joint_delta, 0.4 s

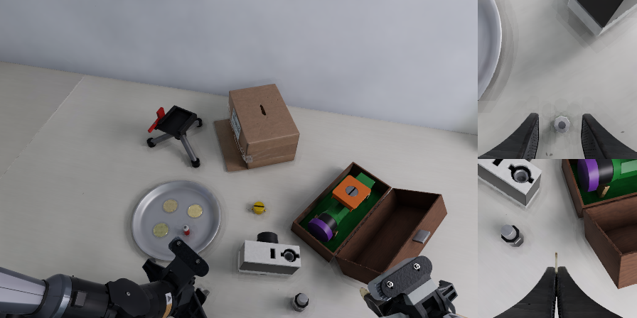R joints -23 50 -27 34 59 -75, 176 -241 151, 41 39 -83, 70 -72 1, 1. L joints -76 89 -29 57 24 -98, 148 56 47, 44 -23 -87, -47 -88 0, 32. Camera 1 -67 688, 58 15 -80, 25 -97 0

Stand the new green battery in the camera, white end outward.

R500500500500500500499 L508529502568479427499
